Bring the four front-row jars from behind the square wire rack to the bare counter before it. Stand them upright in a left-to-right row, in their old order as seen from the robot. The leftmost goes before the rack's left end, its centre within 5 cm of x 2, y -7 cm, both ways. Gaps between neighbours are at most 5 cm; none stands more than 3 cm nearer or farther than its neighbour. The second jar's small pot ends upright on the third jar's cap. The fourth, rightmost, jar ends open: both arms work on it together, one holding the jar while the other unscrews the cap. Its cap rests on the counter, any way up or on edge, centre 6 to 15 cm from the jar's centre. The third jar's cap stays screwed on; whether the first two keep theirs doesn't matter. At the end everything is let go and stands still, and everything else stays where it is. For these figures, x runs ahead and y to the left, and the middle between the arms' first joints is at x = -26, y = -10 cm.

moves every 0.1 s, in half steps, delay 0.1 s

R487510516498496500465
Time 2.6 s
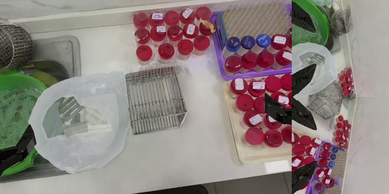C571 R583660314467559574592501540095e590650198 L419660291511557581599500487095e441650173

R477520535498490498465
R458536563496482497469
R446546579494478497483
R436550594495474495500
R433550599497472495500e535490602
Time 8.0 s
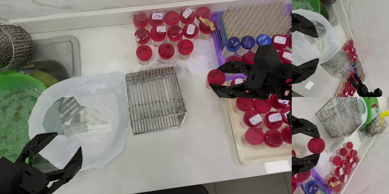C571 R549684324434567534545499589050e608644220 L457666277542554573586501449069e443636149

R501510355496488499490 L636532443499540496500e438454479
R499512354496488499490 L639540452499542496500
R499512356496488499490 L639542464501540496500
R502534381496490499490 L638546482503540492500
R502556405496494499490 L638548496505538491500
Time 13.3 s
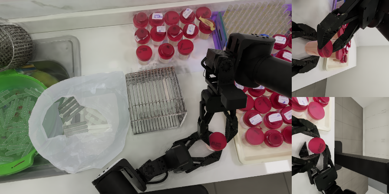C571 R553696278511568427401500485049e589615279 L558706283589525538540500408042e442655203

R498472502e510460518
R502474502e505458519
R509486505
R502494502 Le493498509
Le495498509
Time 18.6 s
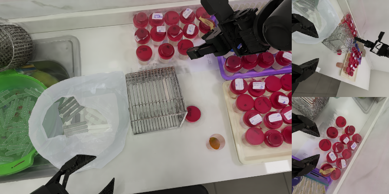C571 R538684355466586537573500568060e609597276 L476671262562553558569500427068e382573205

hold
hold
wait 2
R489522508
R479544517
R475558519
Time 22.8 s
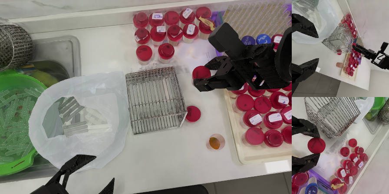C571 R539680324459586530560500580048e626596261 L476671262562553558569500427068e382573205

R526498352498486500490
R526496354498486500490
R516498355498484498490
R504498353498484498490
R457514396498484500490
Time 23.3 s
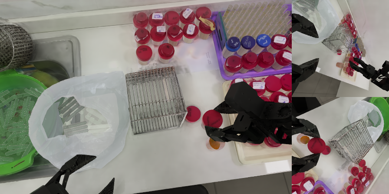C571 R543677287456586525547499588048e637591245 L476671262562553558569500427068e382573205

R416532437496484499490
R424564468498488502490
R460592482498494502490e471576516
R494588483e487556494
R497566479494500501490
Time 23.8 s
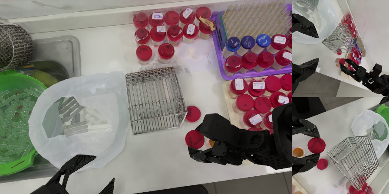C571 R532690281455586522541498591048e634600248 L476671262562553558569500427068e382573205

R498542490
R499536490
R497520491498498500518
R497508491498498500518
R497504495498500500514
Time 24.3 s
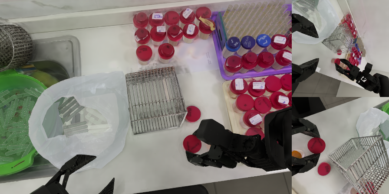C571 R532698279454586521541499591059e632604247 L476671262562553558569500427068e382573205

R499504496498500500506
R499502496
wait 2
R509480493
R522458489
R548430501
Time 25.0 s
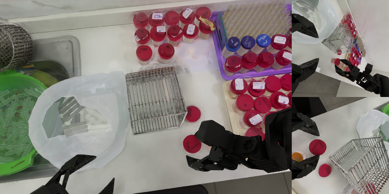C571 R533696277454587519541501591064e633603247 L476671262562553558569500427068e382573205

R567414512
R569432567503508496495
R560458612503510494495
R523474641505512495500
R490476646503512496500
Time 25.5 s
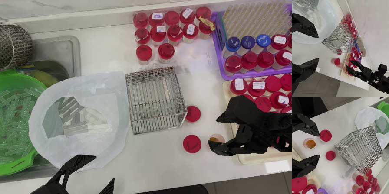C571 R546683289457588520544501590061e638591243 L476671262562553558569500427068e382573205

R465476642500508500500
R464474644502508500500e433556583
R463476642502510498500e425552582
R457482637498512500500
R443496627498510500500
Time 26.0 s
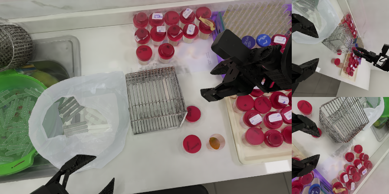C571 R542679324463590523552500585060e623601262 L476671262562553558569500427068e382573205

R429502625500510498500
R415518595496508497500
R409524579498508498500
R427522554
R446516534498502498500
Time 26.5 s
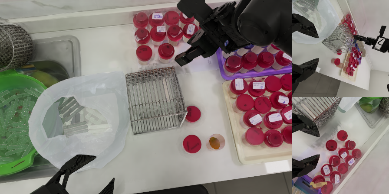C571 R524683350466591525559500580060e598605280 L476671262562553558569500427068e382573205

R477506519
R489500506
hold
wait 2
R493524507
R486546514
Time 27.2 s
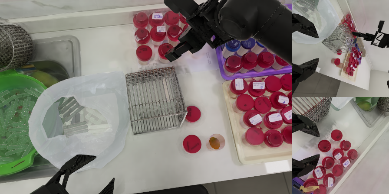C571 R521685353468591525560500580060e590606282 L476671262562553558569500427068e382573205

R478560511
R478562509
R481552505
R485544504
R490526501
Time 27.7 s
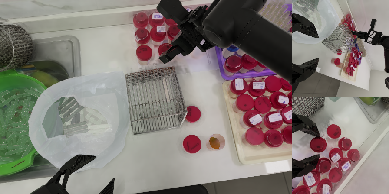C571 R517697357468591525560499580060e583609283 L476671262562553558569500427068e382573205

R496512497
R498502498500500502480
R498502498500500502480
R500504498500500500484
R500504498500500500490
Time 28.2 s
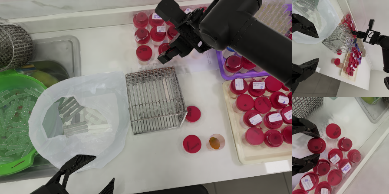C571 R516699357467591525560500580051e582610283 L476671262562553558569500427068e382573205

R503486494500500500490
R507466491500500500490
R513442494
R516424498
R512432502
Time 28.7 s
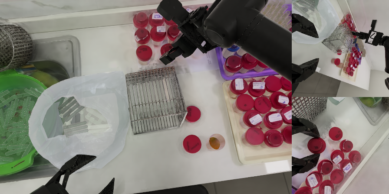C571 R518691354468592523560500580051e586608283 L476671262562553558569500427068e382573205

R508448503e516492498
R504472503e506500499
R498488502
hold
hold
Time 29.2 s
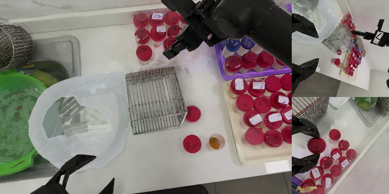C571 R519685354468591524560500580051e589606282 L476671262562553558569500427068e382573205

R502496502
R502496502
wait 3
R518496487
R537494471500496500490
R569494446498494500490
R590494426498492500490
R589492404500492500490
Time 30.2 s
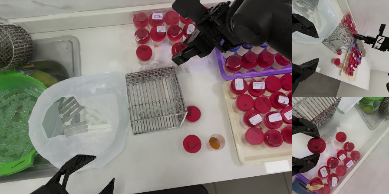C571 R527683346466591523557500582051e600606278 L476671262562553558569500427068e382573205

R577490388500492500490
R551490372498490500490
R538490368498492498490
R524488364500490498490
R524488364500490500490
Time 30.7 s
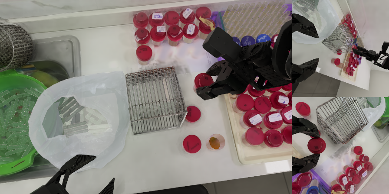C571 R540679317465591521551500586051e623604262 L476671262562553558569500427068e382573205

R518488363498492500490
R516488363498492498490
R471490380498492500490
R432494397498492500490
R388498427498490502490
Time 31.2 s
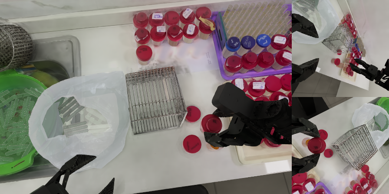C571 R540675287465591519545499589051e631600251 L476671262562553558569500427068e382573205

R367500446498490502490
R381532470499494504490
R409566476499494504490
R457590479
R481594479
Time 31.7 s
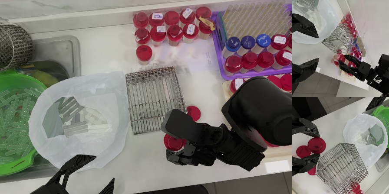C571 R515685278462591519540498591051e615617262 L476671262562553558569500427068e382573205

R498576486
R500554486
R499538492
R499532494
R497518493498500500515
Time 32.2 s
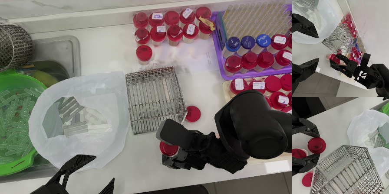C571 R515698277463591518541499591051e613622258 L476671262562553558569500427068e382573205

R497506493498500500515
R497492495498500500513
R499484496498500500506
R496472501
R495466503
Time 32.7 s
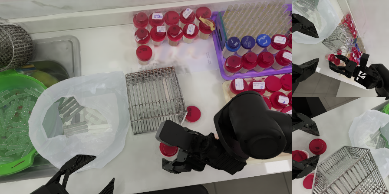C571 R515696275463592516541500591065e613623259 L476671262562553558569500427068e382573205

R495476503
R495490503
hold
hold
hold
R503500496500500500484
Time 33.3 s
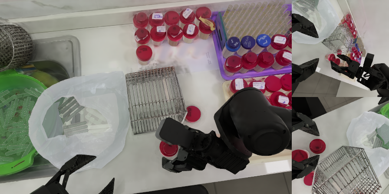C571 R515693276463591517541500591065e613622260 L476671262562553558569500427068e382573205

R507500493500500500484
R507502493500500500465
R505504497500500500472
R502504498500500500481
R502504498500500500492
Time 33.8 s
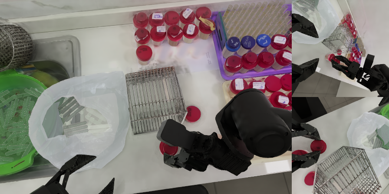C571 R516693276463591517540499591035e614621259 L476671262562553558569500427068e382573205

R502488498498500500492
R502470498498500500492
R501476506
R499490508
hold
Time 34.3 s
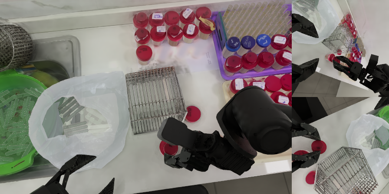C571 R516690275463591516540501591035e615620260 L476671262562553558569500427068e382573205

hold
R525498508
R551498512
R582500520
R592502520
R572516517
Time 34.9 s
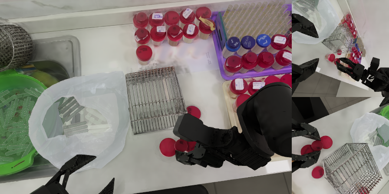C571 R526689278462591516540501592035e622614256 L476671262562553558569500427068e382573205

R543530508
R517524494498502500521
R507512491498502500521
R503504496500500500517
R502502498500500500507
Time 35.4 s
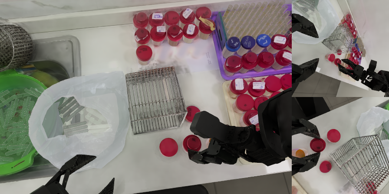C571 R533693280462591517541500591050e629609250 L476671262562553558569500427068e382573205

R503502496
R501502496
hold
hold
hold
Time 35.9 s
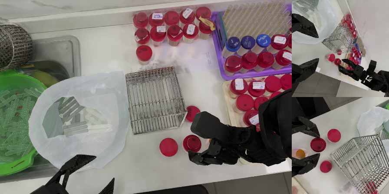C571 R533693279463591517541500591054e630608250 L476671262562553558569500427068e382573205

R509476495
R520450491
R549428513
R572420533504504499500
R566446589506508499505
R543476632506510499505
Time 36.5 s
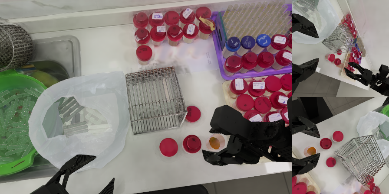C571 R542681280462591515541502591055e635598247 L476671262562553558569500427068e382573205

R511492655504510501500
R479490653504508503500
R465486653503508505500e434554575
R463486650503508505500e428542574
R461488650503510505500
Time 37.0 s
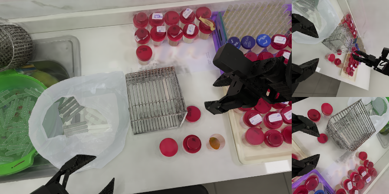C571 R544679315463591520548500588059e626603258 L476671262562553558569500427068e382573205

R464488646502508502500
R456490643502508502500
R447490642504510503500
R404504589504508503500
R369514541504508503500
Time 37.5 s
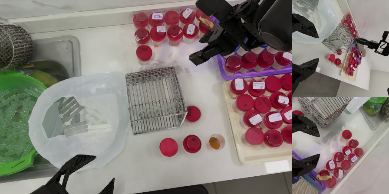C571 R535679350464590525556500583059e605606275 L476671262562553558569500427068e382573205

R353522498499506504500
R363526486499506504500
R395522484
R423516485497502504500
R464506497
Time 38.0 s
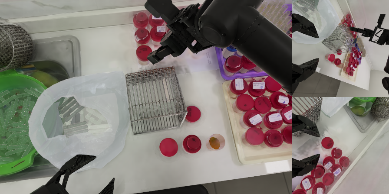C571 R506684351464589528560499580059e583613281 L476671262562553558569500427068e382573205

R484500496
hold
hold
hold
R489522508500496502500
R478546515500492500500
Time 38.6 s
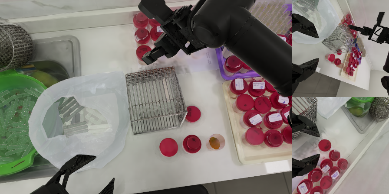C571 R503685351463589528560500580059e579614282 L476671262562553558569500427068e382573205

R480558515500494498500
R476552515500496498500
R482544513
R482536511
R491518509
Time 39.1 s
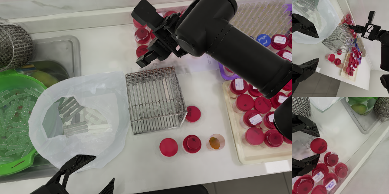C571 R498697354462589526557500582059e572615282 L476671262562553558569500427068e382573205

R495506503
R499498504500500500481
R500498502500498500481
R499498504502498500485
R499500504502500500491
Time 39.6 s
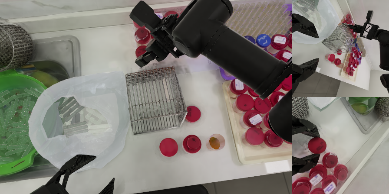C571 R497699355462589525557501582049e571614282 L476671262562553558569500427068e382573205

R506482499500500500491
R509464493500500500491
R515440494
R517428494
R514438498
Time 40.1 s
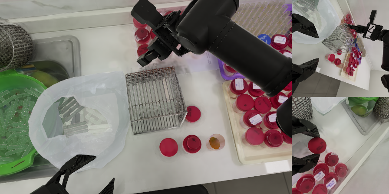C571 R499691352463589525557500582049e574613282 L476671262562553558569500427068e382573205

R510452499
R504474499
R502488502
R500496502
hold
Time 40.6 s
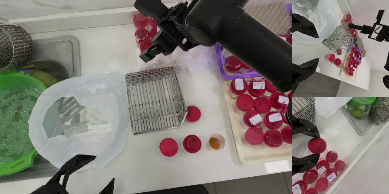C571 R501685352463589526557500582049e579611283 L476671262562553558569500427068e382573205

hold
R526496504
R550496505500498500490
R593496512500496498490
R619494516500496498490
R642490509502496498490
R646488496502494498490
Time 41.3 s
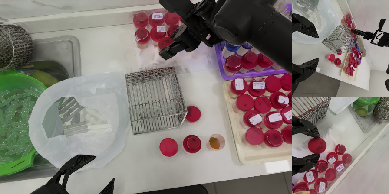C571 R521682353460589524553501585049e595608279 L476671262562553558569500427068e382573205

R613488444
R580486401501496496490e601508430
R540484366498492500490e588516424
R531488363500494500490
R525488358500494500490
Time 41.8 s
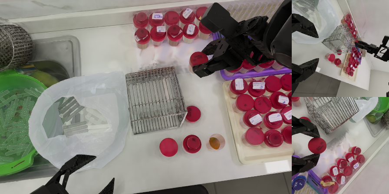C571 R538678334460589523549500587049e617606266 L476671262562553558569500427068e382573205

R525488360498494500490
R527488360498494500490
R527488362
R510488362498494498490
R494490364498494498490
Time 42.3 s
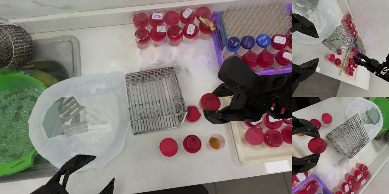C571 R542673296459589521545500589049e630604251 L476671262562553558569500427068e382573205

R441492396498494500490
R400498424e431592558
R358494450499494504490e392608589
R348494463499492504490
R351500468499492504490
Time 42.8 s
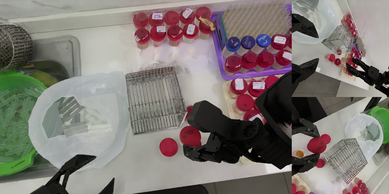C571 R520672279460590520543499590049e620614257 L476671262562553558569500427068e382573205

R353504468499494504490
R395542472
R431578478
R472600484
R491604480494498499490
